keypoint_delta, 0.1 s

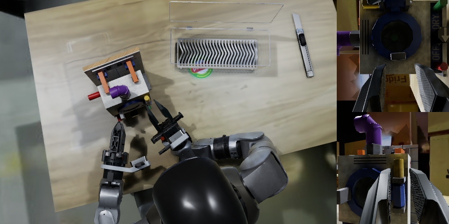R -41 800 150, -51 -50 70, 81 0 59, 19. L -120 833 102, 11 1 99, 1 100 -1, 31. Camera 931, 0 99 17, 100 0 0

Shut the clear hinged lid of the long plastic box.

R509504493479500485520496513 L497498486509506498506497500
